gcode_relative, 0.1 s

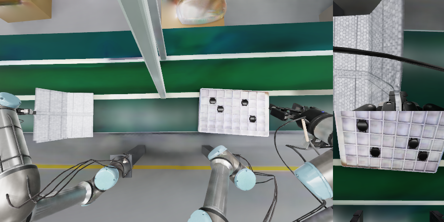R 375 -442 428, 49 1 -87, -1 100 1, 88. L 380 865 213, 0 0 -100, -3 100 0, 9. Camera 306 2 985, 9 5 -99, -1 -100 -5

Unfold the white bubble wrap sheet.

T2 G91 G1 X0.7 Y-18.5 Z11.4 A0.0 B0.0 C0.0 S0.0
